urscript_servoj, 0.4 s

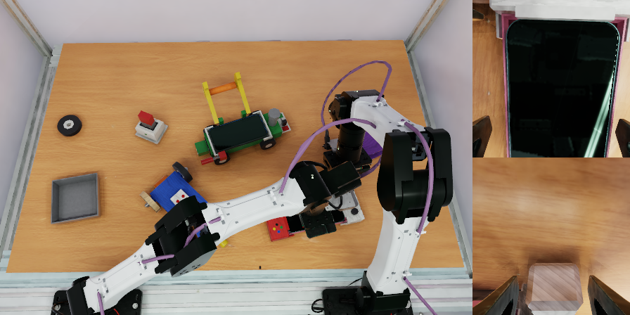R joints 4 124 87 -76 3 -7, 299 -292 18, -41 -8 -91, 20 -98 0, 51. L joints -67 147 132 -60 3 10, 215 -204 34, 6 -26 -96, -97 -22 0, 92. Camera 0 -3 863, 40 -1 -92, -1 -100 1
servoj([0.0617, 2.1728, 1.5099, -1.3347, 0.0457, -0.1189]) # right
rq_move(115) # right
servoj([-1.1638, 2.5627, 2.3001, -1.0504, 0.0505, 0.1818]) # left
rq_move(1) # left

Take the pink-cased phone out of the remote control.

rq_move(117) # right
servoj([-1.1652, 2.5701, 2.3046, -1.0547, 0.0559, 0.1821]) # left
rq_move(0) # left
